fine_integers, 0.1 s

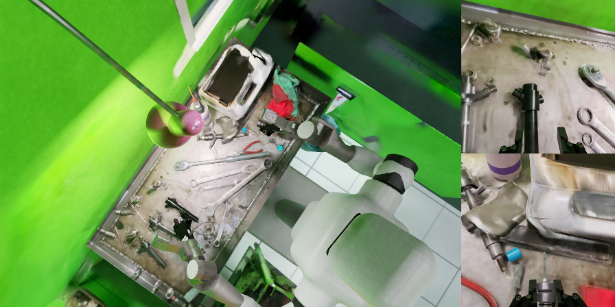R 395 -229 61, 66 13 -74, 20 -98 0, 19. L 447 279 98, 68 -24 -69, -1 -94 33, 39. Camera 358 28 1212, 6 -7 -100, -82 -57 -1
39474,-22929,6120,-28515,-2871,-11122,1921,44675,27925,9766,26254,1670,10416,3893

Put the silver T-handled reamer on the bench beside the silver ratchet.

41269,-20585,6349,-28386,-3244,-11067,0,44678,27928,9775,26244,1671,10424,4038
